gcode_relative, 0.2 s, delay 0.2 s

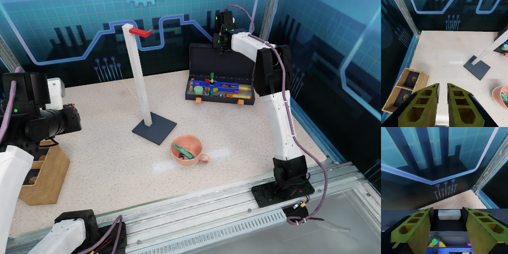R 660 -330 200, 81 -33 -49, -38 -93 0, 54. L 248 285 277, 77 1 -64, 0 -100 0, 14. Camera -225 73 694, 64 -17 -75, -26 -96 0

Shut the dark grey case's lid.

T1 G91 G1 X-0.1 Y0.1 Z1.3 A0.0 B0.0 C0.0 S49.2
